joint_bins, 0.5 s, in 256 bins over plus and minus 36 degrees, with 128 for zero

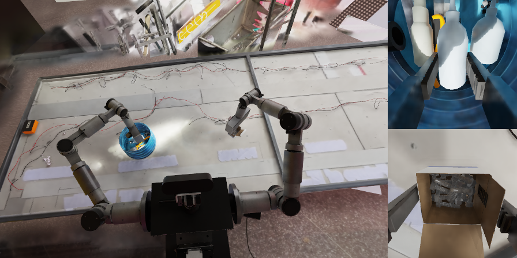R joints 31 83 -56 -68 144 64 -12, 443 -284 86, 1 0 -100, 68 -73 0, 60. L joints -22 61 24 -78 68 -82 18, 447 300 67, 0 0 -100, 87 49 0, 27. Camera -94 -22 1174, 46 -2 -89, -8 -100 -2

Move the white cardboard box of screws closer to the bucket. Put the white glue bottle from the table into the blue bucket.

110 190 172 160 107 145 77 146 128 129 128 130 127 127 128 55
